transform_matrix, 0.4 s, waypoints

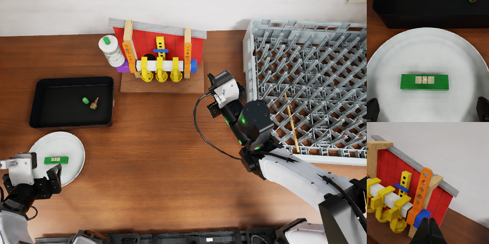R 415 -60 222, 91 42 -6, 42 -87 24, 3. L 215 421 85, 75 1 -67, 3 -100 1, 85. Camera 70 27 792, 36 -1 -93, -4 -100 0
right matrix: -0.054 0.419 0.906 0.415 0.245 -0.874 0.419 -0.060 0.968 0.244 -0.055 0.222; gripper: 0.003
left matrix: 0.665 0.025 0.746 0.215 0.027 -1.000 0.010 0.421 0.746 0.013 -0.666 0.085; gripper: 0.085

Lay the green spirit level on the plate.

right matrix: -0.052 0.421 0.905 0.415 0.243 -0.874 0.421 -0.060 0.969 0.242 -0.057 0.222; gripper: 0.002
left matrix: 0.650 0.009 0.760 0.218 0.001 -1.000 0.010 0.427 0.760 -0.006 -0.650 0.095; gripper: 0.086
